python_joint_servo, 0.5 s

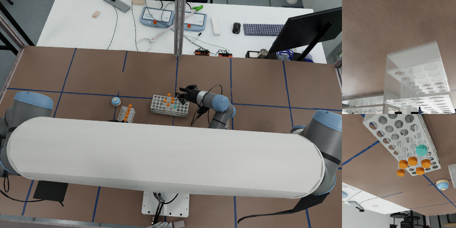R joints 33 -61 102 -35 93 203, 504 -32 272, 48 68 -55, -82 58 0, 36. L joints -9 -86 -101 -171 -54 -218, 364 292 96, 70 -46 -55, 55 83 0, 15. Camera -151 -27 1394, 42 3 -91, 7 -100 0
right.servo_j([0.578, -1.060, 1.772, -0.615, 1.620, 3.540])
right.gripper.move(0.036)
left.servo_j([-0.161, -1.496, -1.761, -2.988, -0.937, -3.802])
left.gripper.move(0.015)

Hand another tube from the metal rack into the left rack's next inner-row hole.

right.servo_j([0.578, -1.063, 1.764, -0.591, 1.618, 3.546])
right.gripper.move(0.035)
left.servo_j([-0.160, -1.493, -1.767, -2.975, -0.934, -3.801])
left.gripper.move(0.029)
